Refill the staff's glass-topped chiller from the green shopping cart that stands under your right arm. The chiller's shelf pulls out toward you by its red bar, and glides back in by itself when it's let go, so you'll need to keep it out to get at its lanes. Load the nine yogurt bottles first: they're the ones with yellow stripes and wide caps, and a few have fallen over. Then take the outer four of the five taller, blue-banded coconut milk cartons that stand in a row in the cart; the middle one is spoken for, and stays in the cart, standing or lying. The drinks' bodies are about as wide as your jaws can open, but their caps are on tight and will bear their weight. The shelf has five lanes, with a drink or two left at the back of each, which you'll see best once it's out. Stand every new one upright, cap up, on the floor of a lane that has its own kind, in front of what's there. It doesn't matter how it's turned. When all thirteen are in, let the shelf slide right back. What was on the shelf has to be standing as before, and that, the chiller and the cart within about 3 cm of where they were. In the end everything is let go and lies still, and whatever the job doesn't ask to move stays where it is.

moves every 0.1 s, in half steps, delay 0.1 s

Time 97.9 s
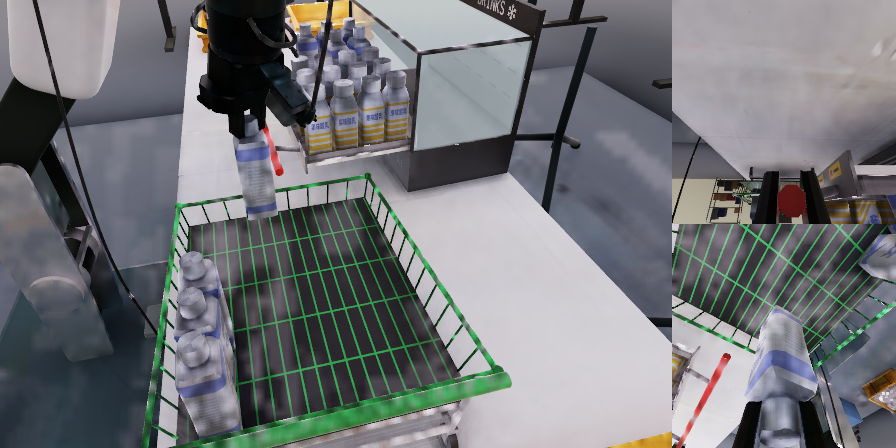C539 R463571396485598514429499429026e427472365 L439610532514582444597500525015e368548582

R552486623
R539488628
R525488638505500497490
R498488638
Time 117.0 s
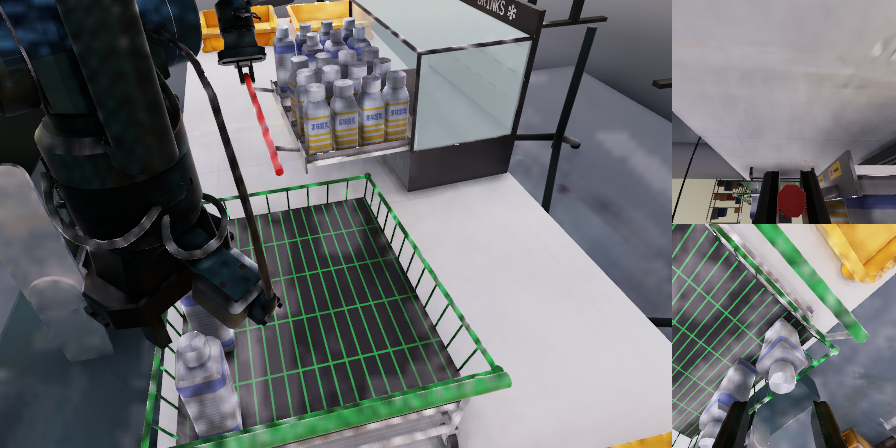C539 R455579318501600499443500418047e423478359 L439610532514582444597500525015e368548582

R496520501492524490500
R496522501492528490500
R496530501493524493500
R496538501493518494500
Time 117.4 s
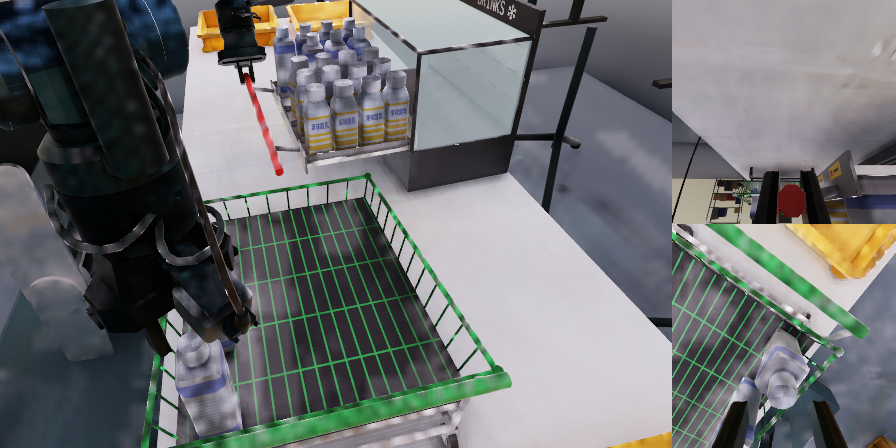C539 R455583317508599492429500430047e422477359 L439610532514582444597500525015e368548582

R496542501496510497500
R498540502
R500526498
R502516498
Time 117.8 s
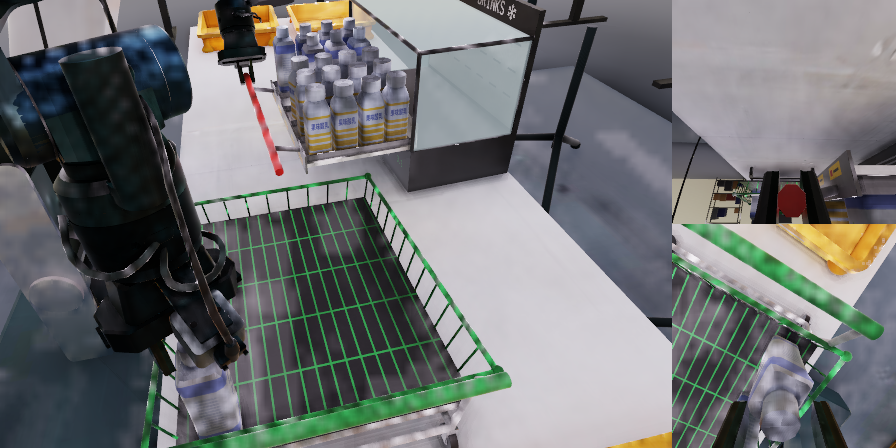C539 R455591317509599490424500435047e424480359 L439610532514582444597500525015e368548582

R500506498500500500460
R500500500500500500460
R500498500500500500467
R500498500500500500475e509498504
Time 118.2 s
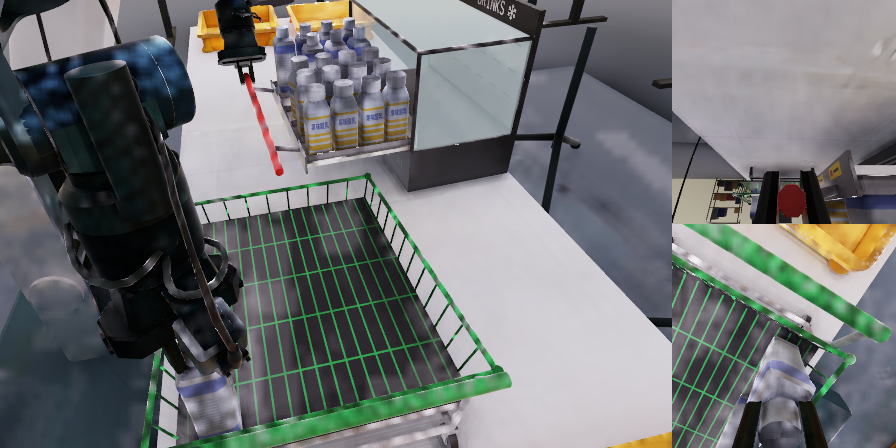C539 R455592317509599490424500435026e425481358 L439610532514582444597500525015e368548582

R500498500500500500475e509498504
R500500498500500500475
hold
hold
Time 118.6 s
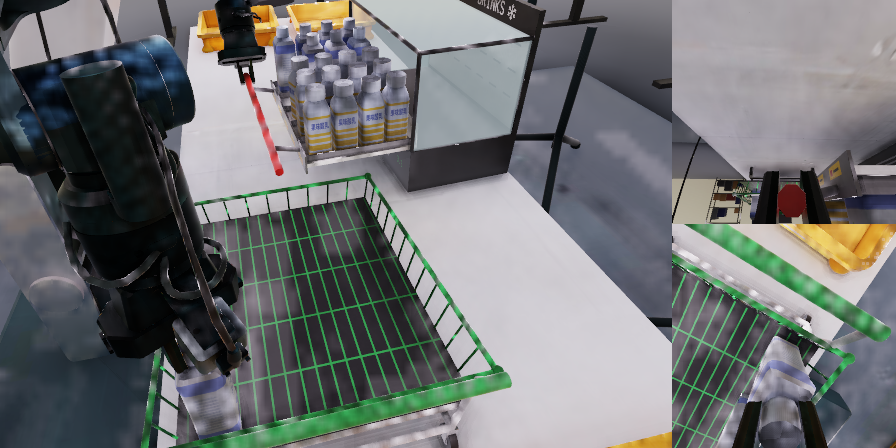C539 R455592317509599490424500435026e426480359 L439610532514582444597500525015e368548582

hold
hold
hold
R502470500498498498490
